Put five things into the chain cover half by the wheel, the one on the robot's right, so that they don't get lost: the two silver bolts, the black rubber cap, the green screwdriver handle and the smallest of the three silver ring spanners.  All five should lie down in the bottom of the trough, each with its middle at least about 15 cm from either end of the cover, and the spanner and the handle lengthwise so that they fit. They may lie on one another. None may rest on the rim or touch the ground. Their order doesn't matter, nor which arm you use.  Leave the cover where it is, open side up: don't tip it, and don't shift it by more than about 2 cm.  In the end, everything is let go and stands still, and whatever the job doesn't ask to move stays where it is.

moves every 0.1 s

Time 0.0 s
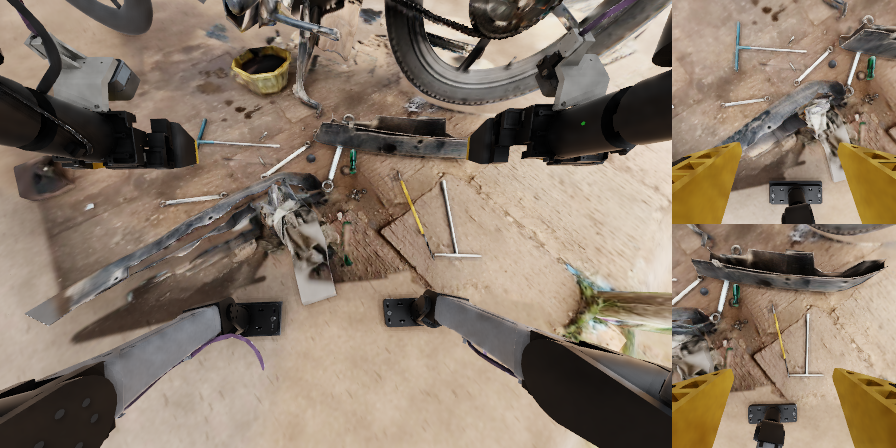C570 R571560307501588547600499500093 L430563304501590544600498503093

R492505505500499500500 L500506509
R484510510500498500500 L501512517500502500500
R469519519499496500495 L501523533501503500488
R461524526500496500495 L502529545501505500488
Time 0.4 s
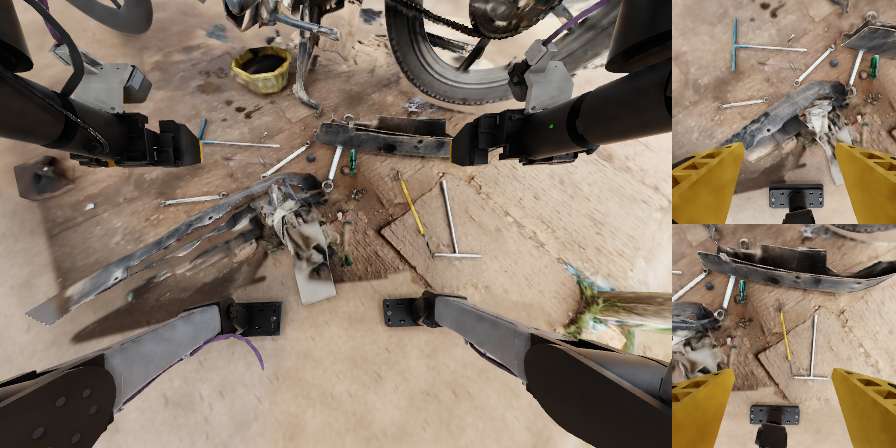C570 R564565309497589545600500507090 L430568308502591542600497501085

R453530535501495500492 L502535559503506501483
R448535542501496500495 L502537568505507501489
R445536547502496500493 L503540573506507501484
R443536549503497500495 L503540575507508501489
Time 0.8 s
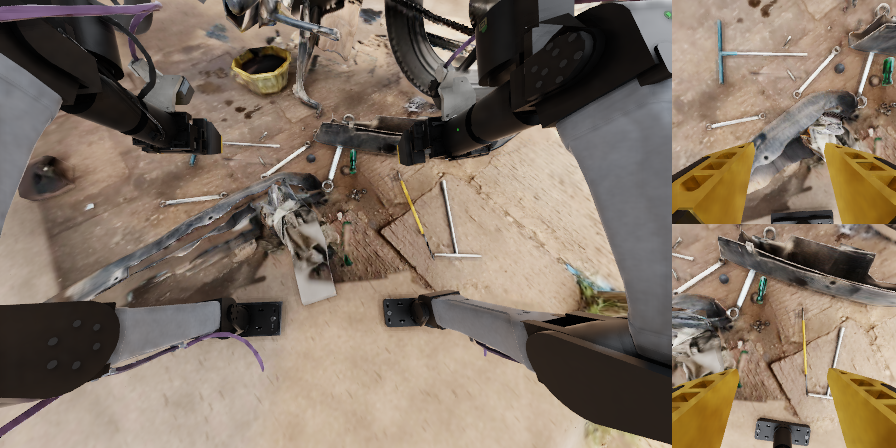C570 R545577320492591541598500519081 L430583327504592540600497496064

R443535548503497500493 L504540576508509501484
R441535548503497500495 L505538577508509501490
R441535547503496501493 L506534578509509501484
R439533548504495501495 L507529581510510500489
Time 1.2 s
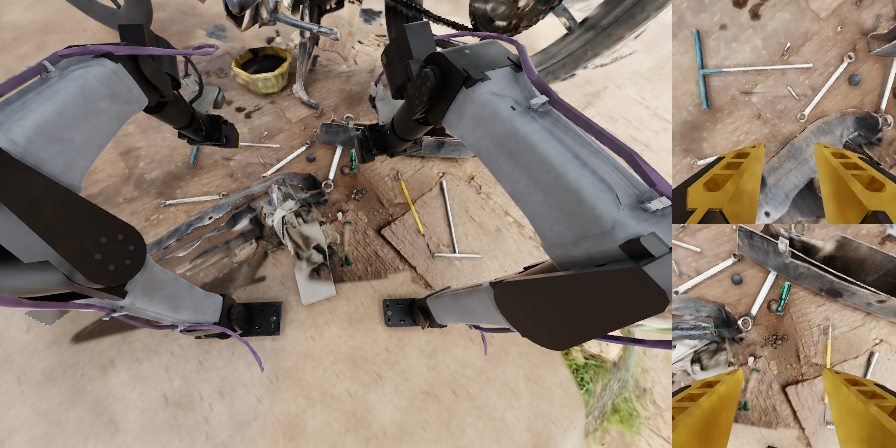C570 R526593332490593536596500527073 L430601347505592539600498490043

R438527550506495502493 L508526576511510500484
R436525551506494502495 L508526571510510499490
R439525547505494502493 L509526562508509499492
R442527544504494502495 L510526557507508499500
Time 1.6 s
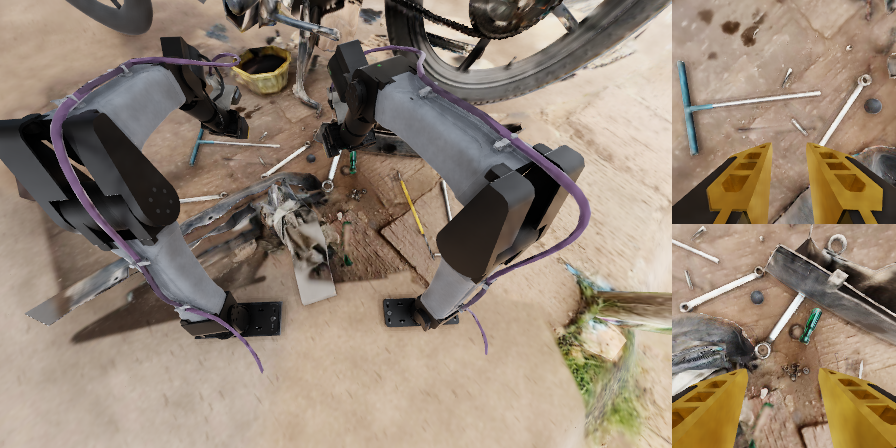C570 R506604347486592537593500536064 L429613367507590542599500484029

R449528537503495501495 L510525549506507499500
R453528533502496501500 L511525542505506499500
R459528527502497501500 L510522536504505498500
R464529523 L510519531504505498500
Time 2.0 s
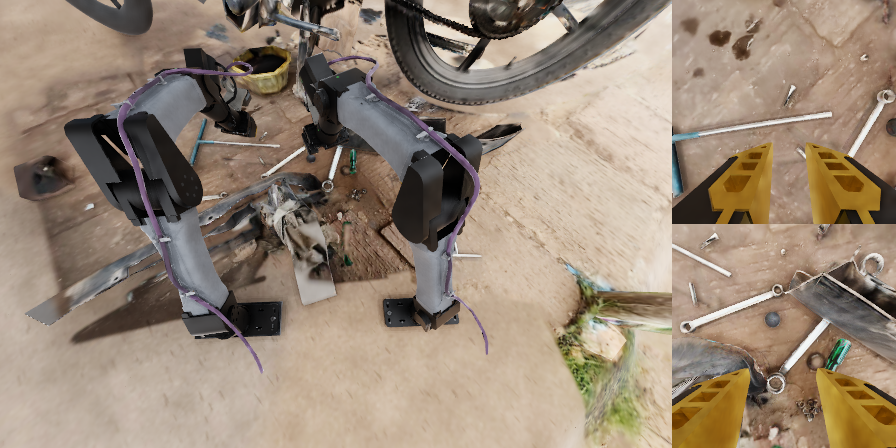C570 R492615357483592537591500541061 L430623378508590544598500481028

R471527517 L509514526504504498500
R475524516501500501500 L509512521503504498500
R480519513 L510506516503504498500
R484515511 L510502512503504498500
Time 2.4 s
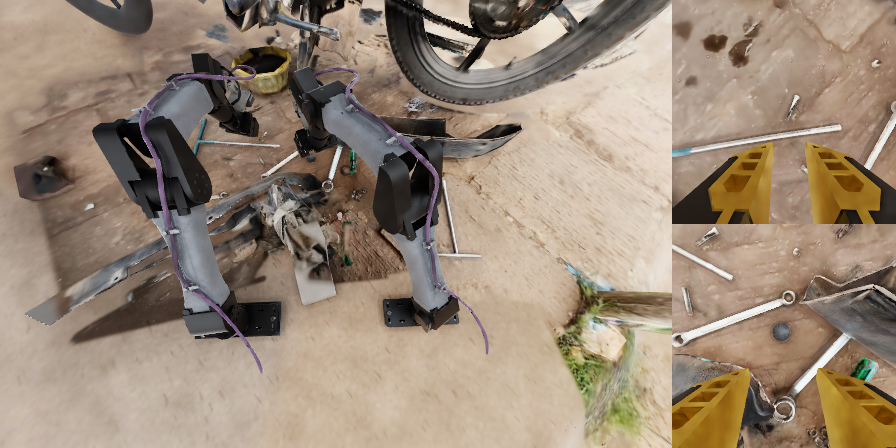C570 R485623361483592536591501542061 L430627382509589544598500481028

R489509507 L511500507502504498500
R492504505 L510499507502503499500
R493501503 L510499507502503499500
R494501503 L510499507502503498500
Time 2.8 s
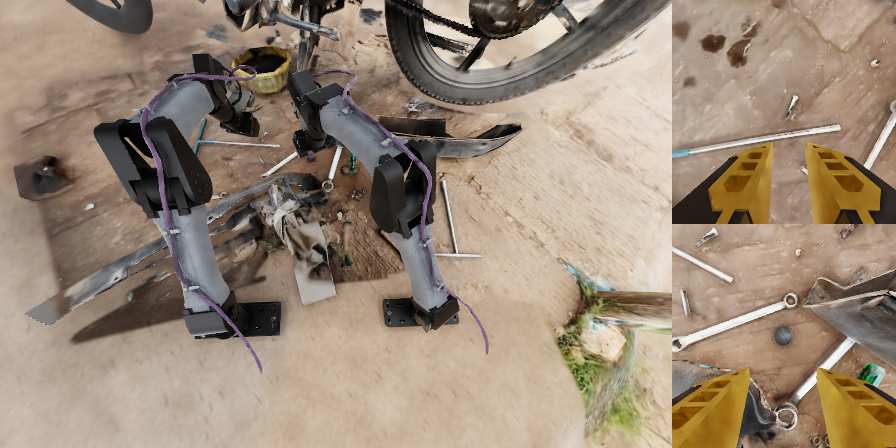C570 R484624362482591536591501542061 L430627382509589544598500480028

R495502502 L509499507502503498500
R495503502 L508499507502503499500
R495503502 L508499507502503498500
R495503502 L508500507502503498500
R495503502 L508500506502503498500
R495503502 L508501506502503498500
R495502502 L508501506502503498500
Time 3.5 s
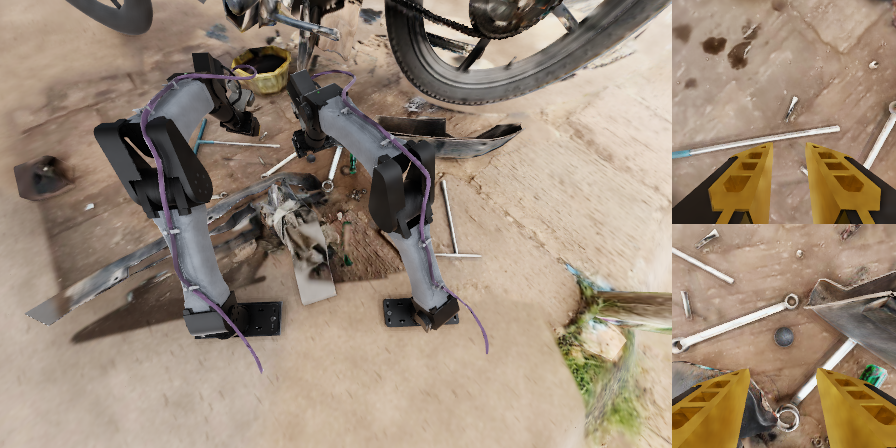C570 R483625362482591537591501542061 L430626383509589545598500480028

R497502502 L508501506502503498500
L509501506502503498500
L508501506502503498500
L508501506501503499500
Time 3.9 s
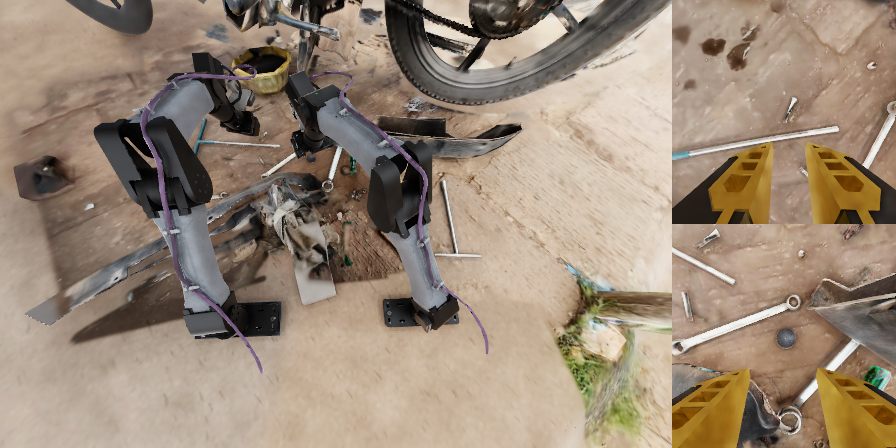C570 R483625362482591537591501542061 L431626383510589545598500479028

L507501505
L507501505
L507502503
L506502503
L507502503
L507502503
L506502503
L506502502
L506502502
L506502502
L507502502
L506502502
R498513505 L505505504503508498500
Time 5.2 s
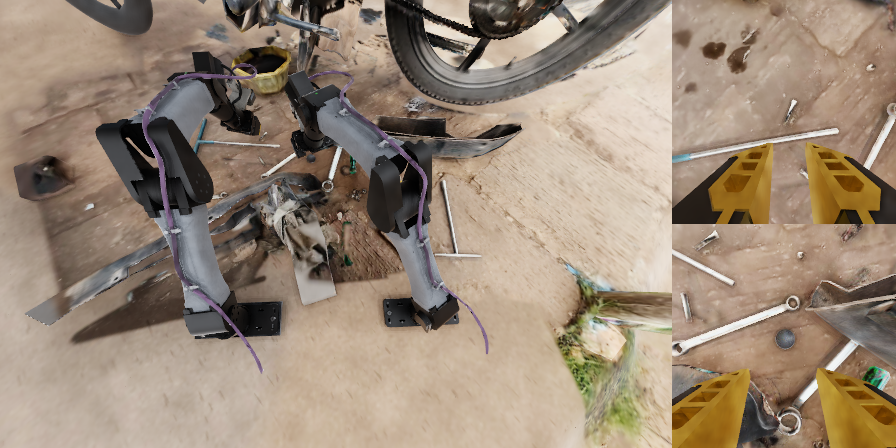C570 R483625363482591537591501541061 L431626384510588546598500478028

R497527511 L503507505506514496500
R497527510 L502508505505513496500
R498531511 L500511504506515496500
R496529513 L495511506508517496500
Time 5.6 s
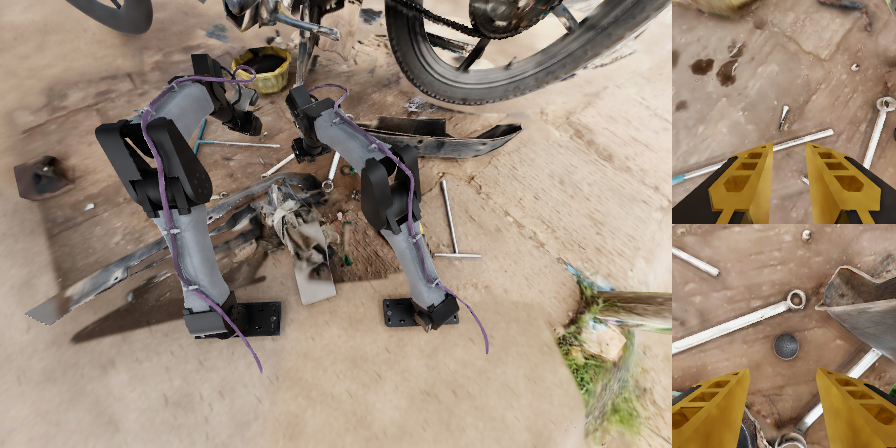C570 R481635365483592536591500541061 L433626385518585549594499466028

R495522515 L494515506509520495500
R496519513 L495518505509521495500
R499515510 L500524508507519495500
R499512510 L506526512506516496500
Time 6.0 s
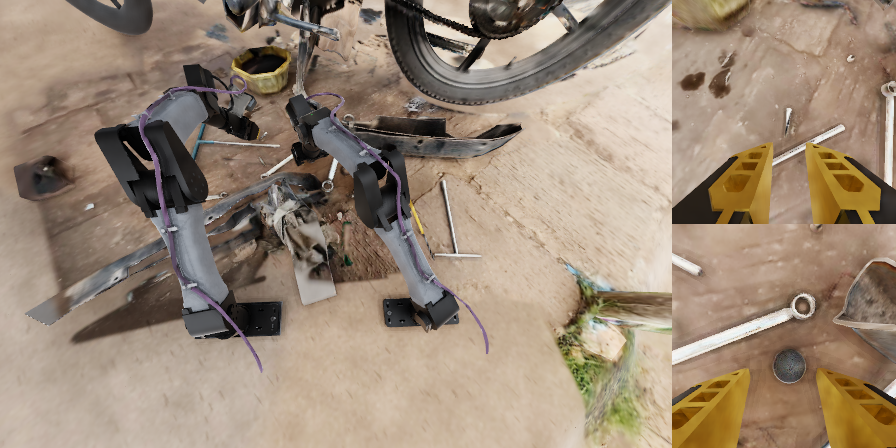C570 R479642368483591537591500541061 L430632387530581550587499451028

R500507508 L511525516505511496500
R502504505 L511518517504507497500
R504501502 L510510517504504498500
R504501502 L508503513504503498500
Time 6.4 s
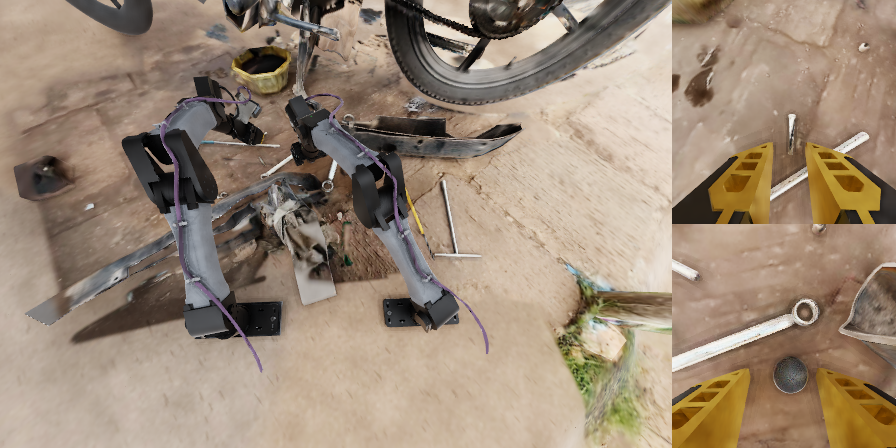C570 R478643369482591538591501541061 L431639391533580550584499446028

R504501502 L510504509502503498500
R504501501 L512506508502503498500
R504501501 L512508509501502498500
R504501501 L511508505500502498500
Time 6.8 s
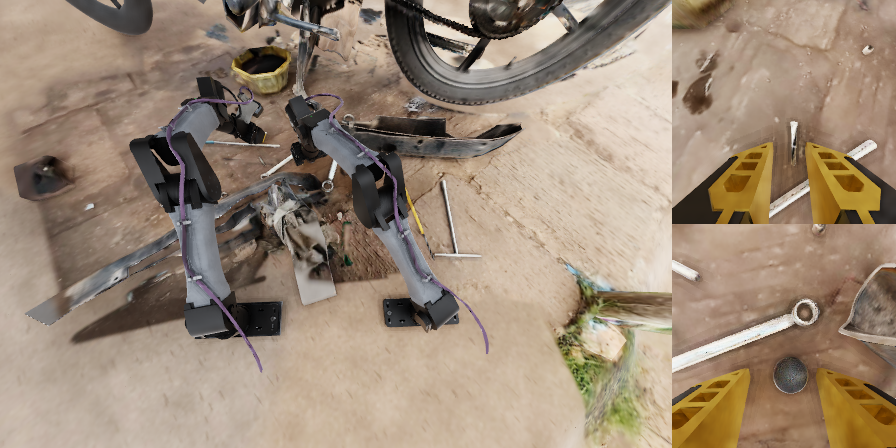C570 R478643369482591538591501541061 L432640393533579551584500446028

R504501502 L510507506500502498500
R504501501 L509507505
R504501501 L510509505
R503502501 L511511502498501497500
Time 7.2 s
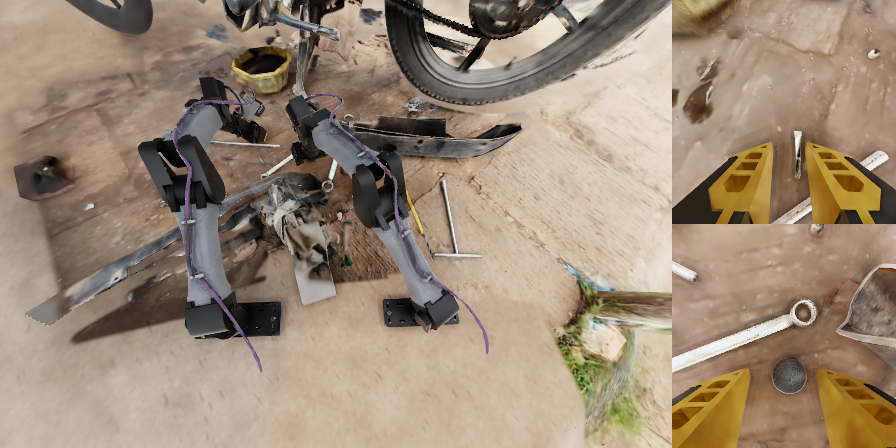C570 R479643369482591538591501541061 L433641395533578553584501445028

R503501500 L510510499498501497500
R503502500 L509507498498501497500
R503502500 L508505498498501497500
R503502500 L507505498498501497500
R503502500 L507505498498501497500
R504502500 L507505498498501497500
R503502500 L507505498498501497500
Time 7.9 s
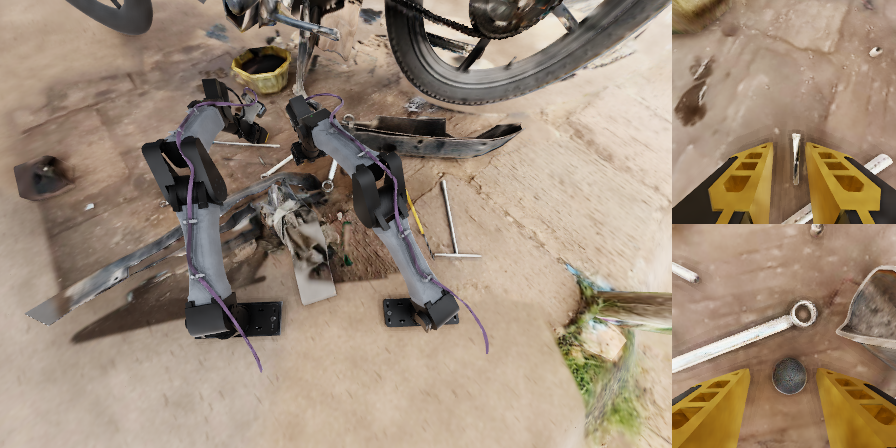C570 R479643370482591538591501541061 L433642395534578553583501445028

R503502500 L507505498498501497500
R504502500 L507505498498501498500
R504502500 L506504497
R503502500 L505504497
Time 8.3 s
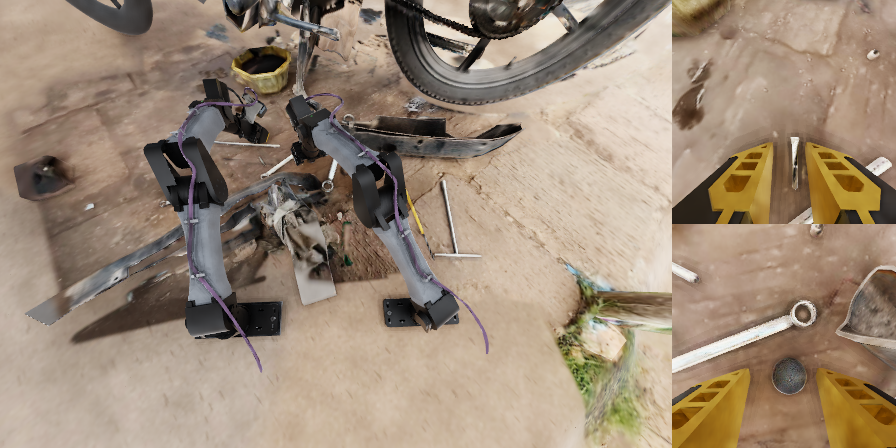C570 R479643370482591538591501541061 L434642396535578553583501444028

R503502500 L504504497
R503502500 L503504497
R503502500 L503504496
R503502500 L503504496
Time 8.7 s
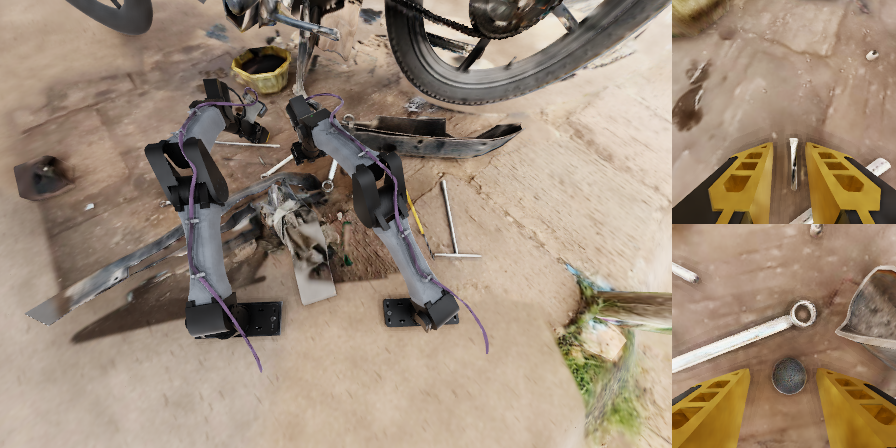C570 R479643370482591538591501541061 L434642396535578552583500444028

R503502500 L503505496
R503502500 L503505496
R503502500 L503505496
R503502499 L503504496
R502502499 L502505496
R502502499 L502505496
R501502499 L502504496
R501502499 L502504496
R501502499 L502504496
R501502499 L501505496
R501502499 L502504496
R501501499499499500460 L501503498499500499472
R499500500500500500460 L500501500500500500472
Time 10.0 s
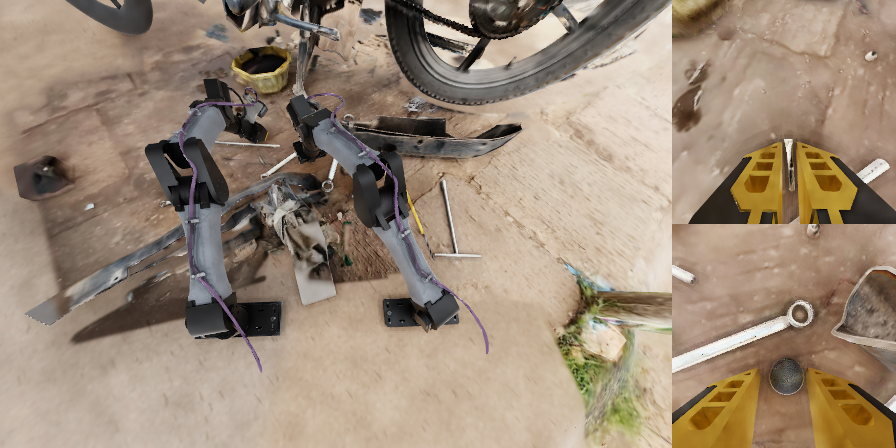C570 R479643370482591538591501541037 L435642396535578552583500444008

R499500500500500500460 L500501500500500500490
R499500500500500500468 L500501500500500500494
R499500500500500500468 L500501500500500500494
R499499499500500500468 L500501500500500500494
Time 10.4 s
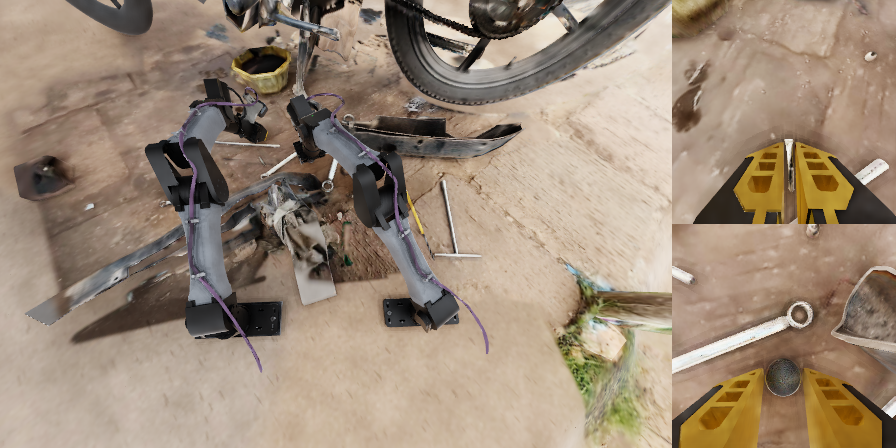C570 R479643370482591538591501541033 L435642396535577552583500444007

R499500499
hold
R500490499 L500492500
R500480500 L500482500
R500468499502500501490 L500471500
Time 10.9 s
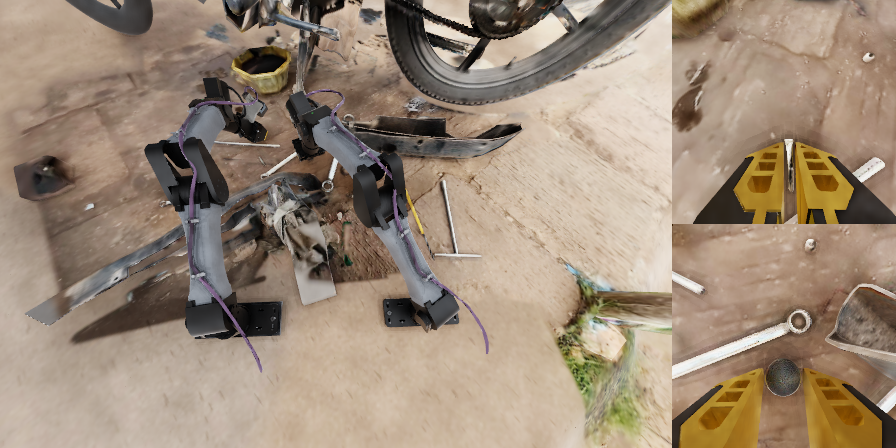C570 R478640372481590540591501541033 L435640396535578552583500444007

R502464496503500502490 L500463501
R504454492503500502490 L500453499502500500494
R502428496507500504490 L500449497503500500494
R501401503511500507490 L508448489499496500494
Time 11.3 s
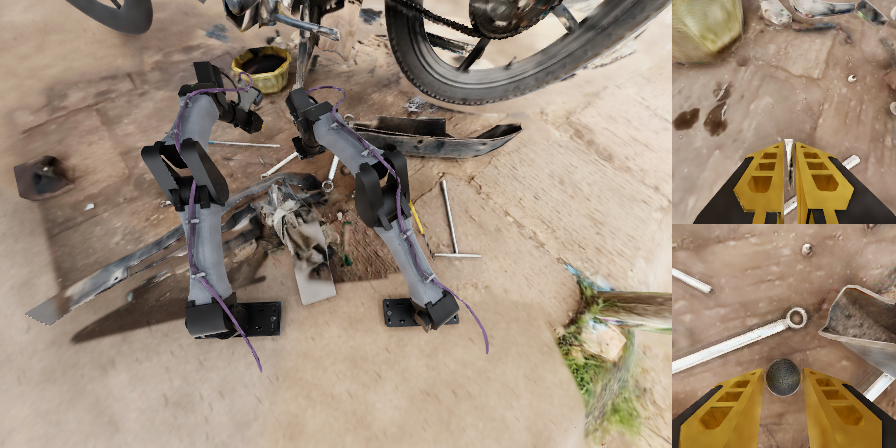C570 R479635370481590540591501541033 L435632396535577553583500444007

R505390502512500507490 L515431488499492500494
R526397503510503506490 L533429480499479500494
R547412501506506503490 L547436472499467501494
R571439502500510500490 L557452468501457502494
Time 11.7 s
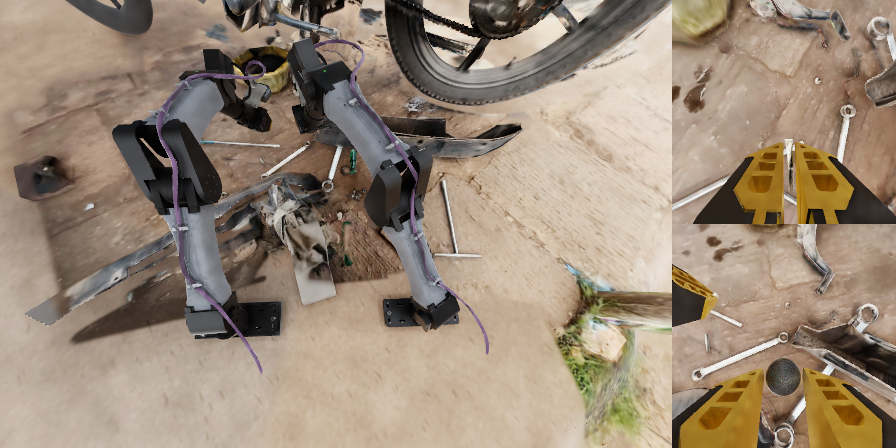C570 R485609374477583551593503536034 L448623385527584547591493459007

R584462504497512499490 L557457480507451504494
R588481502494512498490 L546468486509445505494
R585487501493511498490 L534474485509441504494
R579484502495510499490 L521479485509446504494
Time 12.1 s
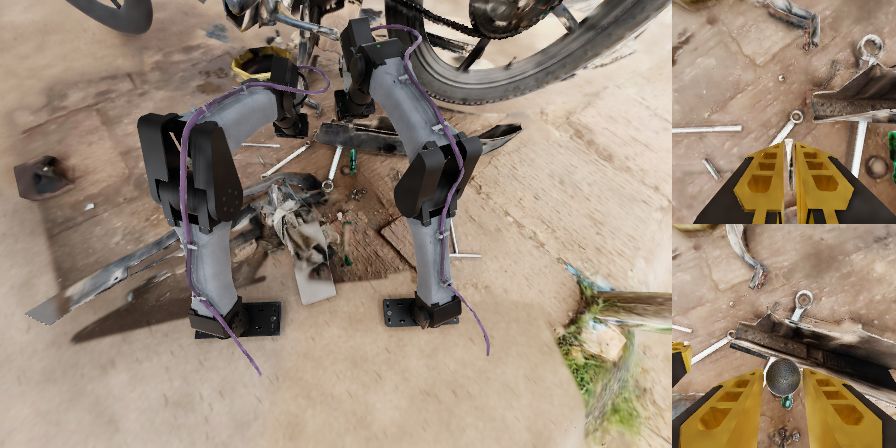C570 R516607380489587549598502519034 L474621375503586551600498497007

R576480500495509500490 L515483483509452503494
R573478499497508501490 L506494482506460504494
R570477500499508502490 L503504484505466504494
R563481500500507502490 L499510489504471504494
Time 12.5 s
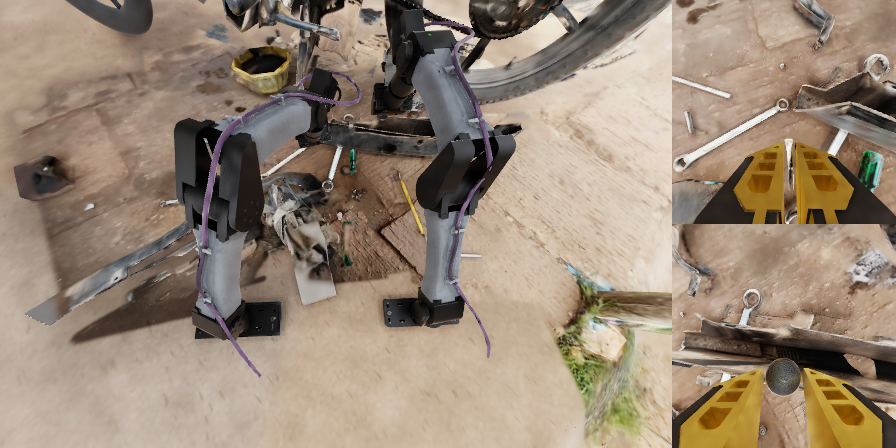C570 R543607383497588547600502504034 L484622370486584552596498529007

R557482499501506503490 L498516491503476505494
R547482500502505503490 L495513493502480505494
R540484500503504503490 L494506494503484505494
R528491501501502502490 L491497498504488505494
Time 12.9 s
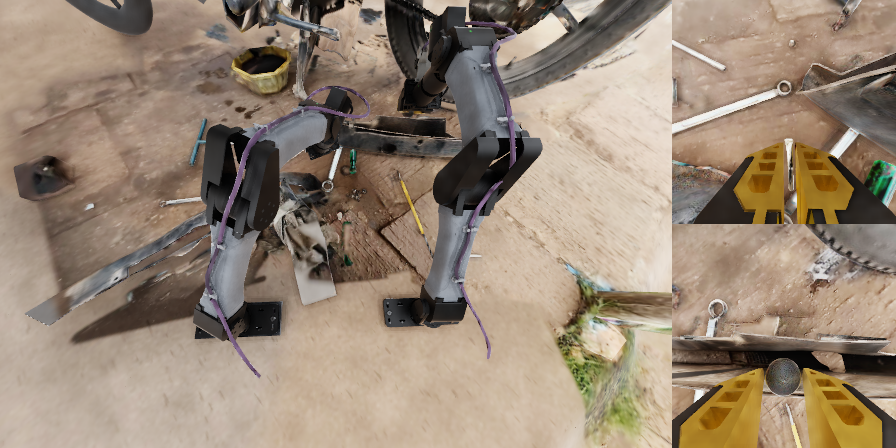C570 R562605385501588548600503493034 L487630366478585548590499543007

R519501501499500502490 L489491501504491506494
R507508500497498502490 L487490502504494506494
R499519496494497502490 L487491502503495506494
R495517493493496502490 L488492501502496506494
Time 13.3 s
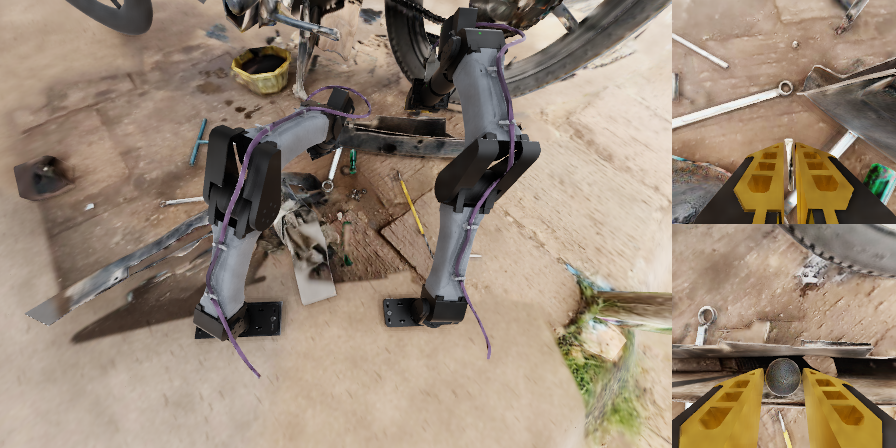C570 R566607387501588548600503491034 L487629367477585548589498546007

R494509493495496502490 L488492501502496506494
R495502493497497502490 L488492501502496506494
R495498493498497501490 L488492501502497506494
R495498493498497501490 L488492502503497507494
R495498493498497501490 L488492502503497507494
R495498493498497501490 L488492502503497507494
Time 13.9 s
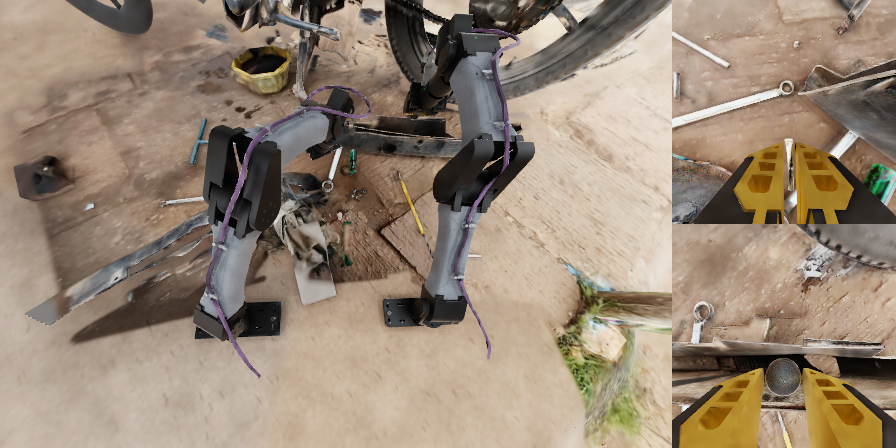C570 R566609387501589546600504492034 L487629366476585548588498547007

R495498493498497501490 L488492502502497506494
R495498493498497501490 L489492502502497506494
R496496494 L490493501502497505494
R496493496 L490493501502497505494
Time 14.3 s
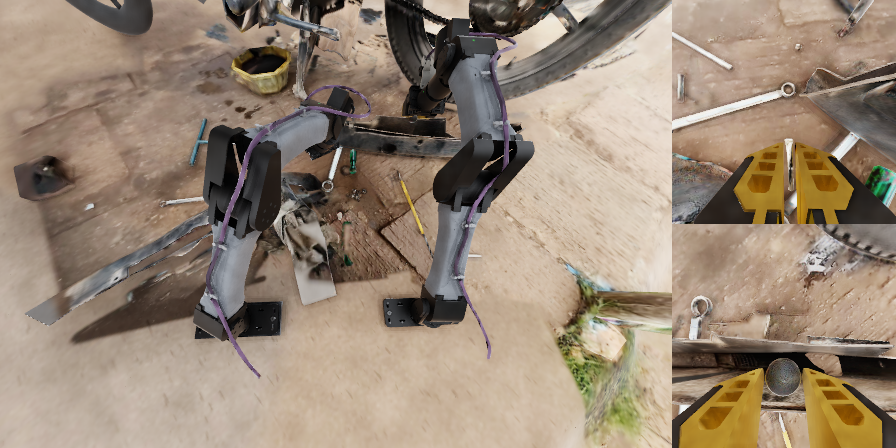C570 R565611386499590544600504493034 L486629367475584548588499547007

R498491497 L491494501502498505494
R498491497 L491494501502498505494
R498491498 L491494501502498505494
R498490498 L491494501502498505494
R499490498 L491494501502498505494
R499490498 L491494501502498504494
R499490498 L492494501502498504494
R498490498 L492494501501498504494
R498490498 L492494501501498504494
R498490498 L492494501502498504494
R499490498 L492494501502498504494
R499490498 L492494501502498504494
R500501497499501501490 L492508502502498504494
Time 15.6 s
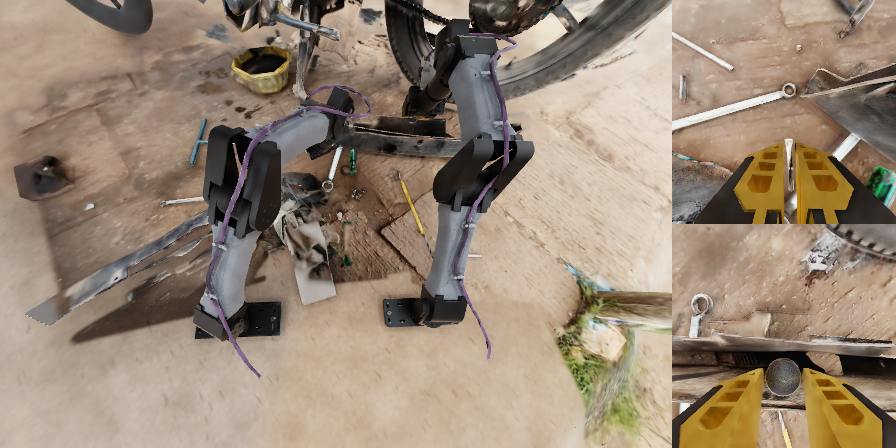C570 R565611385499590544600504494034 L486629367475584548588499548007

R501512496496503501490 L493522503502498504494
R501521497494502501490 L493530503502498504494
R501527499494502501490 L493535502502498504494
R501535500493502501490 L493528502502498504494
